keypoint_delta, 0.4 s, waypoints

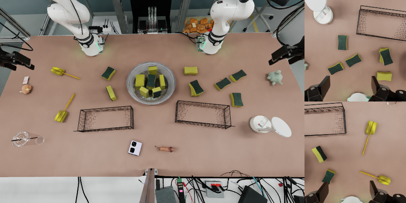R -568 465 327, 0 99 14, -100 0 -3, 77. L 522 447 330, 3 99 11, -100 3 -2, 77. Camera 931, -1 94 34, 100 1 0

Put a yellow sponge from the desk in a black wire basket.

R566626558510499490503499525 L426635538501500478490502504
